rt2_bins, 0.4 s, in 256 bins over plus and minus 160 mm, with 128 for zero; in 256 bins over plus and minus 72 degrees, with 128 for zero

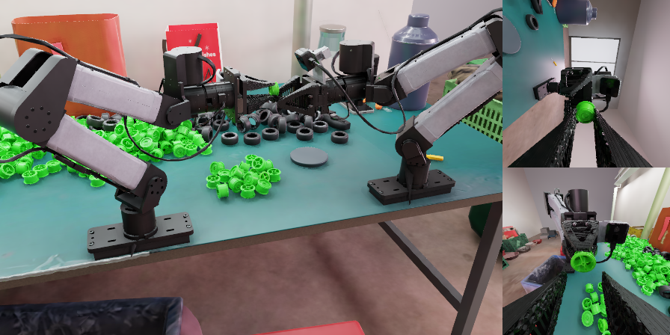R 101 -11 227, 1 100 -7, 100 -1 -5, 50. L 101 12 251, 9 -100 -1, 2 -1 100, 25. Camera -727 307 547, 84 -26 -48, -30 -96 0

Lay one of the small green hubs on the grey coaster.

0 128 128 128 128 128 128 121 128 128 128 128 128 128 203
